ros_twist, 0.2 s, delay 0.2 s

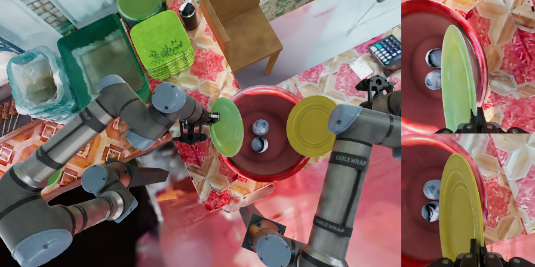R 516 -431 532, -8 22 -97, 39 -89 -23, 6. L 362 -5 533, 8 -26 -96, -35 90 -27, 4. Camera 219 -114 1382, 11 14 -98, 35 -93 -10

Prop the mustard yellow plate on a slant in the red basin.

right_twist: {linear: {x: -0.052, y: 0.046, z: -0.217}, angular: {x: 0.07, y: 0.04, z: -0.15}}
right_gripper: {position: 0.000}
left_twist: {linear: {x: 0.035, y: -0.064, z: -0.212}, angular: {x: -0.03, y: -0.05, z: -0.14}}
left_gripper: {position: 0.000}
